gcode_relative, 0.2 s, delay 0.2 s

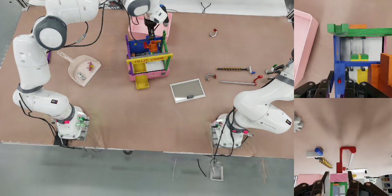R 348 -839 89, 4 86 -51, -100 5 0, 36. L 496 19 259, 2 -2 -100, -98 -22 -1, 20. Camera -207 10 1090, 32 1 -95, 5 -100 1

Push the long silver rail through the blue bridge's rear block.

T1 G91 G1 X1.0 Y6.3 Z-4.1 A0.0 B0.0 C0.0 S35.5
T2 G91 G1 X0.0 Y0.0 Z0.0 A0.0 B0.0 C0.0 S0.0
